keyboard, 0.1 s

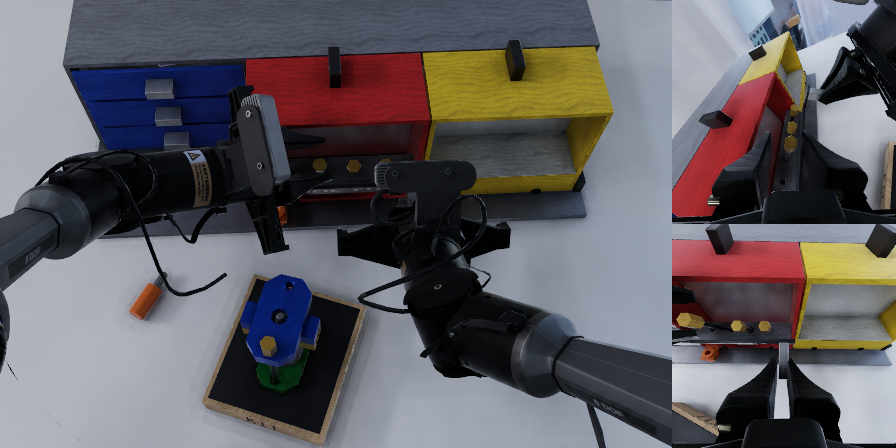R 82 647 374, -4 61 79, 100 0 5, 10. L -17 612 410, 82 40 41, 21 46 -86, 32. Camera 755, 0 88 48, 100 0 0

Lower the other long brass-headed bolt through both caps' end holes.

R> x10 L> x8
